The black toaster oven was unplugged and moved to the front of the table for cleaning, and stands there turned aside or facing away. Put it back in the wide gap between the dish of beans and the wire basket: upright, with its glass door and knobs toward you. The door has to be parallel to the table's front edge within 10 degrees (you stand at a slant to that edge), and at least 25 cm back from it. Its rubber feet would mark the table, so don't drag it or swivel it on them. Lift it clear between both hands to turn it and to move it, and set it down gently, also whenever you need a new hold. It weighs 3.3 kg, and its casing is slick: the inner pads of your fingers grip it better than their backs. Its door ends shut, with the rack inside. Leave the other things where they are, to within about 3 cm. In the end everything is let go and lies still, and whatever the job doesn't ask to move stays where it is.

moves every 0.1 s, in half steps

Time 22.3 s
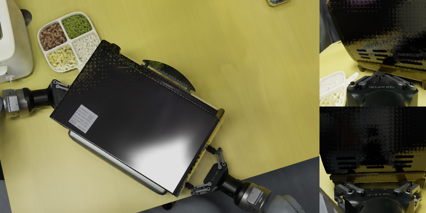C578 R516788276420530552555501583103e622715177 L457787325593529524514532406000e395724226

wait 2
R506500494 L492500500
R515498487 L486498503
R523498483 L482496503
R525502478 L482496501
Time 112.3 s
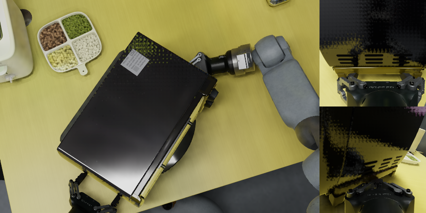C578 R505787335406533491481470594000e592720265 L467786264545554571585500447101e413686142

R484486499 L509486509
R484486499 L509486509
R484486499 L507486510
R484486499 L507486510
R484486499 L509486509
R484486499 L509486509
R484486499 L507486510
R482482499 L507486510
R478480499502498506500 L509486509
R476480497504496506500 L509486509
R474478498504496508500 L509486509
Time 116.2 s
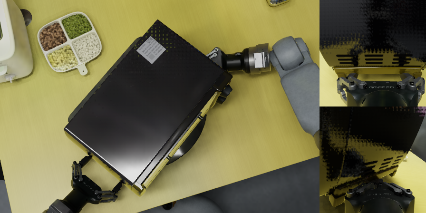C578 R515783340406533501491470595000e602719260 L470782273552554566578501438101e406692149

R495470508504502508500 L520482527504506496500
R499470512504504508500 L520484531504508496500
R503472514504504508500 L522484535504510496500
R501470514504504508500e501508488 L522486535504508496500
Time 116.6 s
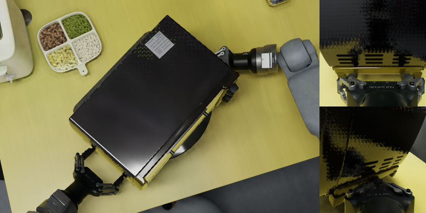C578 R520783342406533505495470595000e604719259 L472781277555554564576501434101e404696153

R501468514504504508500e499510488 L520488533504508498500
R503472512502504506500 L522486531504508496500
R493470508504502506500 L517486523502506496500
R493470510504502506500 L518488525502506496500
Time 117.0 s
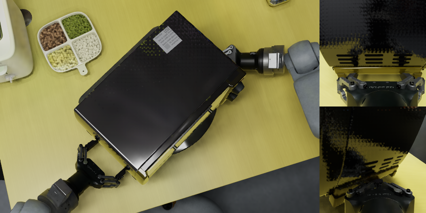C578 R524783344406533510500470595000e605720256 L474781282558553562572501431101e401700158

R497470512504504508500 L518488529502508496500
R501470516506504508500 L522484535504508496500
R501470516506504508500 L522486535504508496500
R501468518504504508500 L520488535502508496500
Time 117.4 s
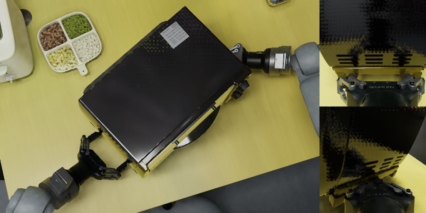C578 R530782346407532515505469595000e607720254 L476782287561554558568501427101e399705165

R501470516504506508500 L520486533502508496500
R501472516504506506500e495510490 L522486533504508496500
R499470516504504506500e494512492 L520488533502508496500
R497466518506504508500 L518488533502508496500
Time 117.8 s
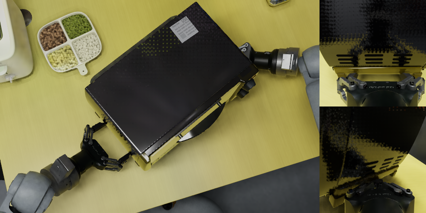C578 R535782349408533521510470595000e608721252 L478781293565554555564501423101e396710172

R495466520506504508500 L518488533502508496500
R501472518504504506500 L522488533502508496500
R501472518504504506500 L522488533502508496500
R499470520504504508500 L522486533502508496500
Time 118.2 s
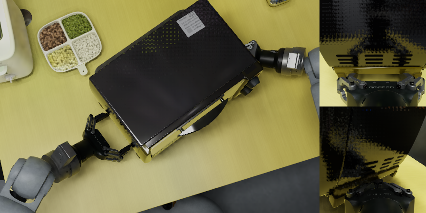C578 R539782351409533524514470594000e609721251 L479782298567554551560501420101e395714179

R497470520504504508500 L522486531502508496500
R497470520506504506500 L522486531502508494500
R497468522506504506500e492510495 L522486533502508494500
R497468520506504506500e490510495 L520486533502508496500
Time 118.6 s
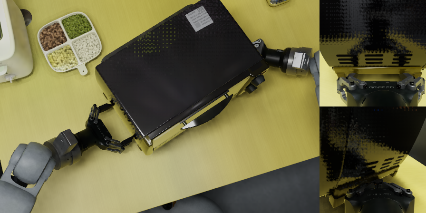C578 R544782354410533529519470593000e610721250 L482781304570553547555501417101e394717187

R495466522506506508500 L518488533500508496500
R487468517506502508500 L515490521500504496500
R489468517506502506500 L517488521502504494500
R493468520506502506500 L520490527502506494500
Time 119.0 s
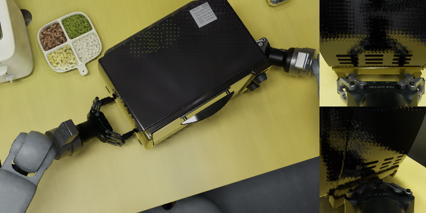C578 R547782356411532533524470592000e610722249 L483782308572554544552501415101e394720193

R497468524506504506500 L522486535502508496500
R497468524506504506500 L522484535502508496500
R495466524506504506500 L520484533502506496500
R493468524506502506500 L520488531502506494500
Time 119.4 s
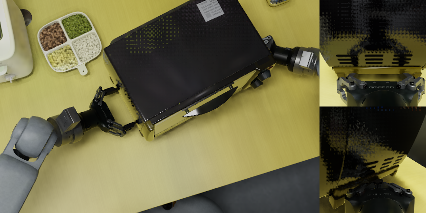C578 R550782358413532537528470591000e610722249 L484781314573554542548501413101e394722200

R489468521506502506500e486506505 L520488525500506494500
R489464523506502506500e486508505 L520486527500506496500
R489462525506504508500 L520488529500506496500
R490462527508502507500 L518488531502506496500
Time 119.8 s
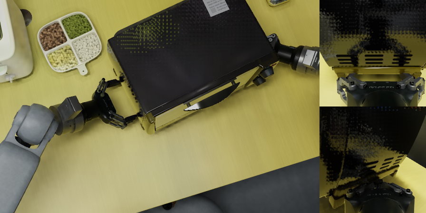C578 R554782361415532541531470590000e609722249 L486781319575554538544501410101e395724208

R489468525506502506500 L520490531502506494500
R492466527506504506500 L522488533502506494500
R494460530508504505500 L524486535500506494500
R492462527508502505500 L524484529500504494500
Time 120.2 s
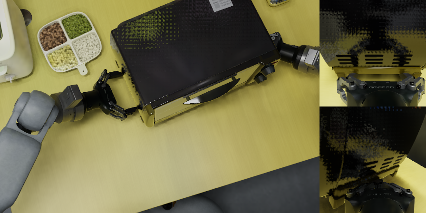C578 R556782363416532544535470589000e609722249 L487782324577554535540501409101e396726215

R492464527508502505500 L526484528502504494500
R492464529508502505500 L526488530502506494500
R492462531508504505500 L524486535502506494500
R492460533508504505500 L524486535500506494500
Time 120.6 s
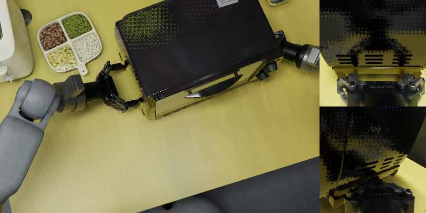C578 R559783366418532547538470587000e609722250 L488782330578554532537502407101e398727222

R492460531508504505500 L526488532500506494500
R492462531508504505500 L528486532500506492500
R490462529508502505500e485504511 L528486528500504492500
R490464529506502504500e483504513 L528486528500504494500
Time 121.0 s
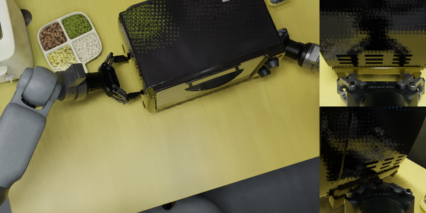C578 R562783368420532550542470586000e609722250 L490782335579554529533501406101e400728229

R490462531506502506500 L526488530500506494500
R490464531508504505500 L526486534502506494500
R492464531508504505500 L528486532502506494500
R490462533508502505500 L530486532500506492500
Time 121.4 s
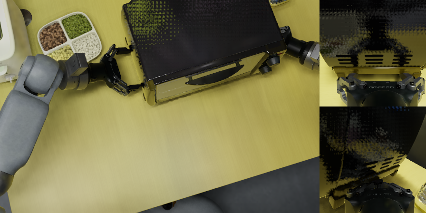C578 R564783371422532553545470584000e608722251 L491782341580554525529502404101e403728236

R490464533508502505500 L530486532500506492500
R490460533510502505500 L530488530500506494500
R488462531510502505500 L528490528500504494500
R488466531508502505500 L530492528500504494500
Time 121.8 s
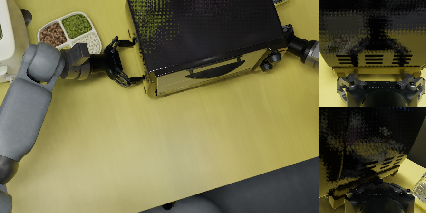C578 R566784373423532556548470583000e607722252 L492783346581554523526502403101e406728243

R484464527508500505500 L527488518500502494500
R482464525508500504500 L525488514500502492500
R482464525510500503500 L527490512500502492500
R479466523510498505500 L527492510500502492500
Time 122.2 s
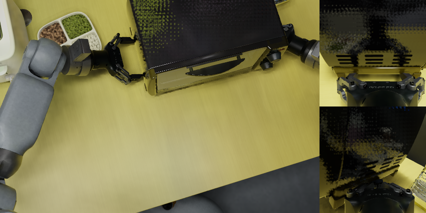C578 R567785375425532557549470582000e606722253 L493785348581554521525502403101e408728246

R479468519508498505500 L524492507500500494500
R479470519508498504500 L524492505
R479468521508498504500 L524490505500500494500
R479470521508498504500 L524492505500500494500
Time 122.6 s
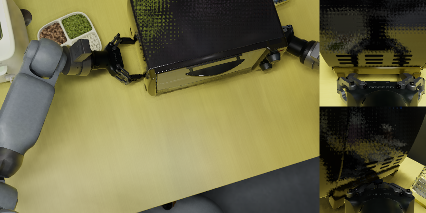C578 R567787375425532557549470582000e605722254 L493786348581554521524502403101e409728246

R479470521508498504500 L522494505500500494500
R483470519508498504500 L520492505500500494500
R485470519508498504500 L516494505
R489472517508498504500 L512494505
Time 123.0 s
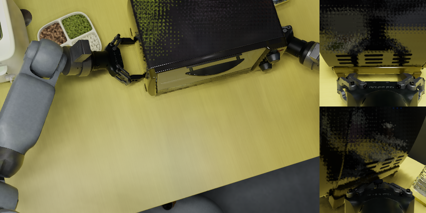C578 R567787375425532557549470582000e604722255 L493787348582554521524502403101e409728246

R491474517506500504500 L510494507498498496500
R491474517 L510494507
R493476514 L508496505
R495480512 L506496508498498498500
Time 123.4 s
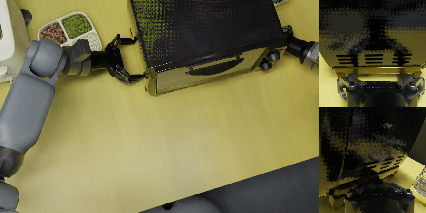C578 R567787375424532557549470582000e604722255 L492787348582554521524502403101e409728246

R497480512504500502500 L506496508
R499482512 L504498508
R501486510502502500500e492504500 L502500508
R501486510e492504500 L502500508
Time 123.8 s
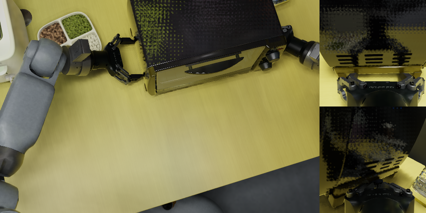C578 R567787375425532557549469582000e604722255 L492787348582554521524502403100e409728247

R503488510 L504500506
R504492508 L506502506
R504492508 L506502506
R506494506 L506504506
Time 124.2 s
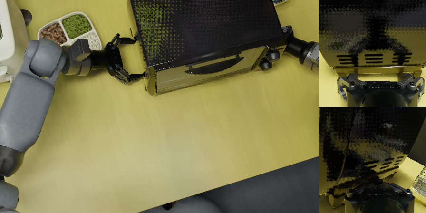C578 R567787375425531558549469581000e603723255 L492787348582554521524502403100e409728247

R508496505500502500500 L506506506
R508498504 L506508504
R510502503 L506508504
R510500503 L506508504
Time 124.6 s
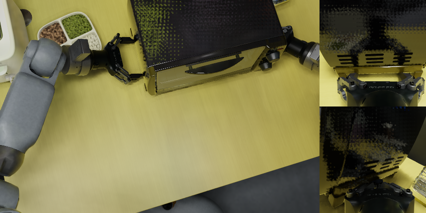C578 R567787375424531558549469581000e603722255 L492787349582553521524502403100e409728247

R510500503 L504508502
R510500503 L504506502
R510500503 L504506502
R510500503 L504506502
R508500504 L504506500
R506500504 L504506500
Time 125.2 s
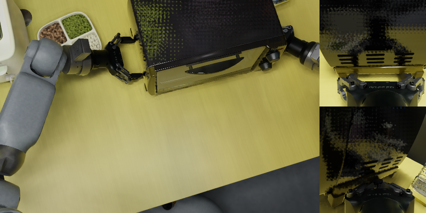C578 R568787375425531558550469581000e603722255 L493787349582553522525502403100e410728247

R506500502 L502504500
L500504498
L500504498
R496504498
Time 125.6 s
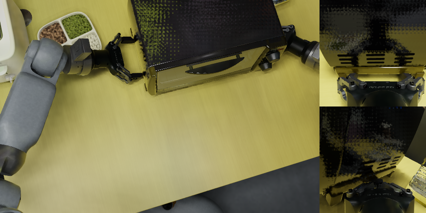C578 R569787376425531559550469581000e603722255 L493788349582553522525501403100e410728247

R496504498
R496502498
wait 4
R504500496 L492500496498500504500
R510498493 L486496497498498506500
